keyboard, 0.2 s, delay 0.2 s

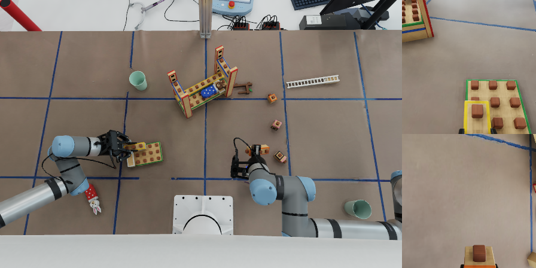R 204 995 166, 10 82 57, 4 -58 82, 32. L -326 1043 196, 63 76 12, 19 0 -98, 32. Camera 1103, -2 97 24, 100 2 0

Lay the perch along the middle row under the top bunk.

R> a4 f5 w7 i5 e9 j19 x32 L> f1 x32
